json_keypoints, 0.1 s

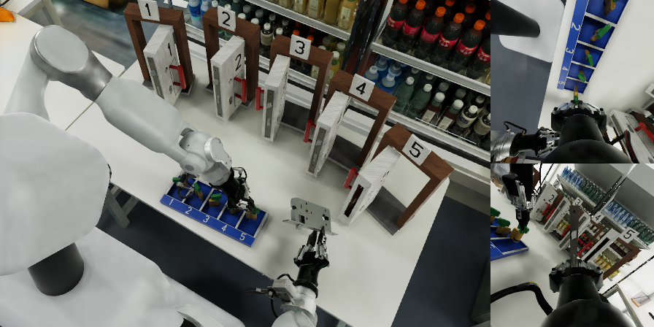R 443 -311 122, 96 19 -19, 27 -71 65, 20. L 416 -121 95, 15 -45 -88, 95 32 -1, 9. Camera -13 -343 1179, 44 25 -86, 50 -87 0
{"right": {"points": [327.6, -333.1, 144.7, 438.0, -296.4, 109.0, 448.6, -324.8, 135.1]}, "left": {"points": [398.4, -67.1, 200.8, 429.8, -116.5, 95.1, 402.5, -125.8, 95.3]}}

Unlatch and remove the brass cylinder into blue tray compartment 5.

{"right": {"points": [328.1, -326.7, 146.2, 443.3, -305.2, 118.3, 447.2, -321.6, 129.1]}, "left": {"points": [398.9, -67.3, 193.0, 426.3, -117.9, 87.3, 407.4, -124.4, 87.3]}}
